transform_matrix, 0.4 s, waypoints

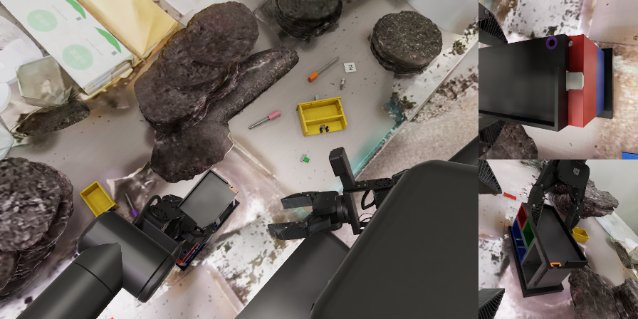R 219 -72 157, 62 63 -47, 18 -70 -69, 107. L 347 40 114, 4 -37 -93, 100 10 0, 88. Camera 178 68 946, 22 -23 -95, -72 -69 0
right matrix: 0.765 0.184 0.617 0.219 -0.343 -0.695 0.632 -0.072 0.545 -0.695 -0.469 0.157; gripper: 0.107
left matrix: -0.089 0.995 0.037 0.347 0.923 0.096 -0.372 0.040 -0.374 0.001 -0.927 0.114; gripper: 0.088

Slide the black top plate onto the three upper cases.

right matrix: 0.764 0.186 0.617 0.218 -0.340 -0.697 0.631 -0.071 0.548 -0.693 -0.469 0.157; gripper: 0.108
left matrix: -0.092 0.995 0.049 0.347 0.922 0.104 -0.374 0.049 -0.377 0.011 -0.926 0.114; gripper: 0.083
